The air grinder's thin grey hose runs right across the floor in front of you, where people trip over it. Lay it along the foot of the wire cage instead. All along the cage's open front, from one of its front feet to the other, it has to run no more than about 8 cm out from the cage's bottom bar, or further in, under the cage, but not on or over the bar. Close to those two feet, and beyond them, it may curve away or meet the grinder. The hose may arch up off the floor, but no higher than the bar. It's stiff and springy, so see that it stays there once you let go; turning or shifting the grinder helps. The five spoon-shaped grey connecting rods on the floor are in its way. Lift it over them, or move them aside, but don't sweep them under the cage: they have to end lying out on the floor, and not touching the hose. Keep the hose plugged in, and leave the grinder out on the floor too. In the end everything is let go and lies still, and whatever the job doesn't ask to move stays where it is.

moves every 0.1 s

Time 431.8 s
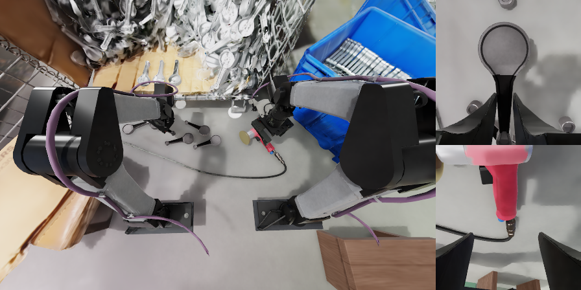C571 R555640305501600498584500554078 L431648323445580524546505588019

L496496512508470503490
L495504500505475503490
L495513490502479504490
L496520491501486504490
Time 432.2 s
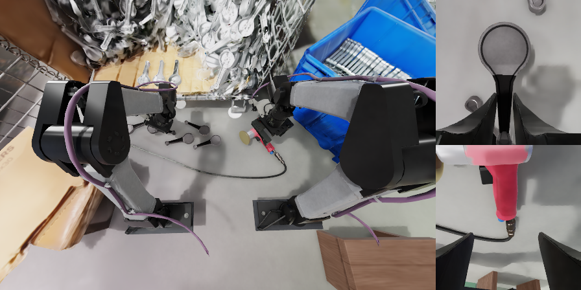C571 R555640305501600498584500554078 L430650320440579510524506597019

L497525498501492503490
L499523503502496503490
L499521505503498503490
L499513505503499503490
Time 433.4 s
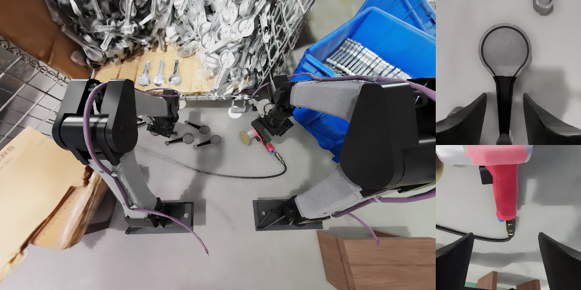C571 R555640305501600498584500554078 L429657322438578511518501598043

L505494503501501501500
L509484507503501500500
L512472503503501499500
L513460501504501499500
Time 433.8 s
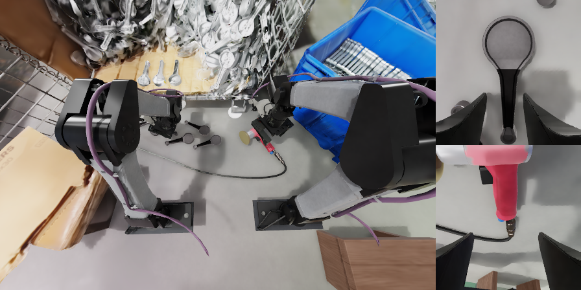C571 R555640305501600498584500554078 L431656320437577510520504598043

L511459492503501492500
L510464481500502486500
L508477477497502485500
L509485472495504480500
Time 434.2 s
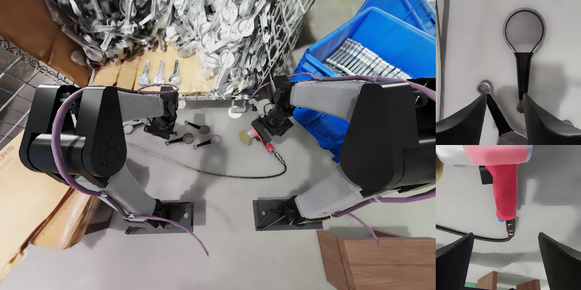C571 R555640305501600498584500554078 L434648315443581510521503598043

L510487468495506476500
L511488463495507474500
L513491464496508473500
L515497466495509473500
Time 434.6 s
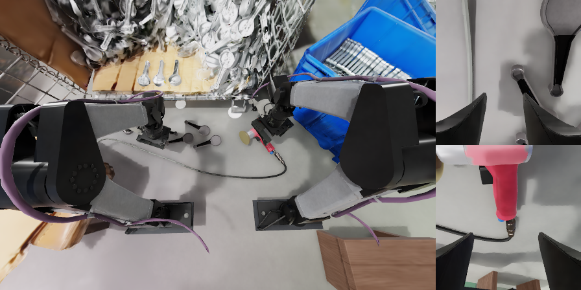C571 R555640305501600498584500554078 L434646303461592504524505597043

L516500470496509475500
L516500476498509478500
L513496486500507484500
L511495491501506486500
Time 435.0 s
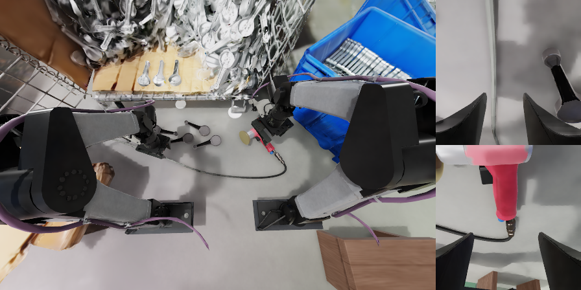C571 R555640305501600498584500554078 L437650292482598498531508595043

L509494493502505487500
L507495492502504488500
L506494494503504489500
L506493497504504490500
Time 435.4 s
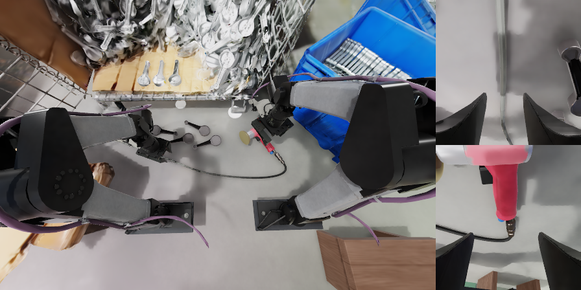C571 R555640305501600498584500554078 L439651287491599495534508594043

L505493498504503491500
L505493499504503492500
L505493499504503492500
L504493502505502493500
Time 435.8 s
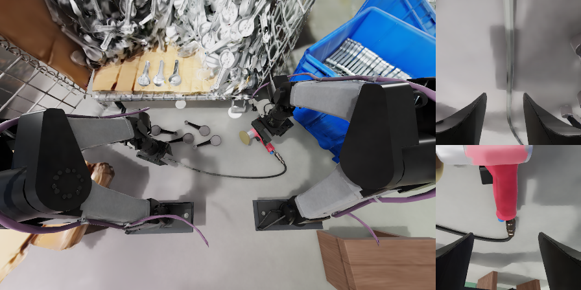C571 R555640305501600498584500554078 L440651285496600494536507593043

L503492505505501495500
L502492506505501496500
L502492507505501497500
L501492507505501497500
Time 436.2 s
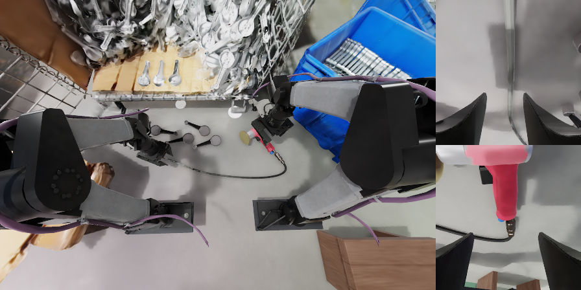C571 R555640305501600498584500554078 L440652285498600494537506593043

L501492507505500497500
L501493506504500498500
L501495504503500498500
L501498502
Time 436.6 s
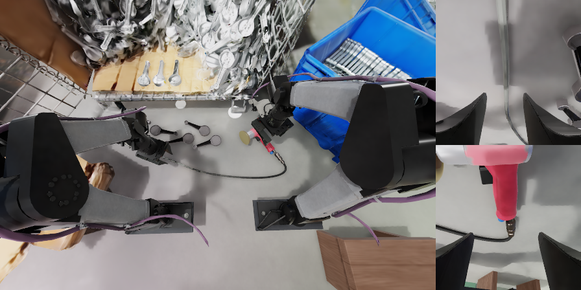C571 R555640305501600498584500554078 L440650286500600498537502593043

hold
hold
hold
hold
R497509498499499500500 L500504497
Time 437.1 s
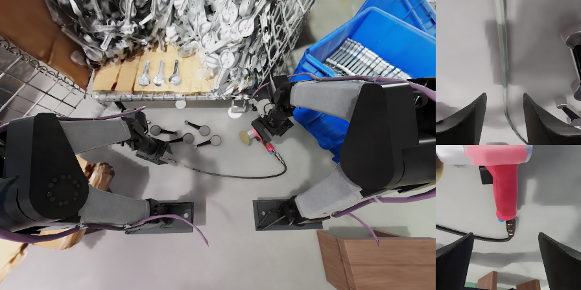C571 R555640305501600498584500554078 L440650286501600499537501593043

R495517496497499500500 L500508496499500500500
R494525497497499499500 L500512494
R494531497497499499500 L500516495
R496522496497499499500 L501515493497500500500
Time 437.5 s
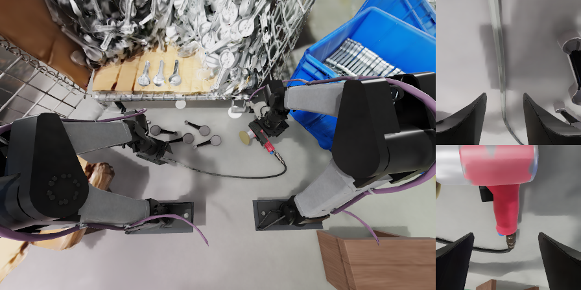C571 R553646306501600499584500554078 L440651287500600502537498593043

R498520496 L502516491495500500500
R498519499 L501515493496500500500
R498521499498500500500 L501515495496500499500
R498516497 L502513494496500499500
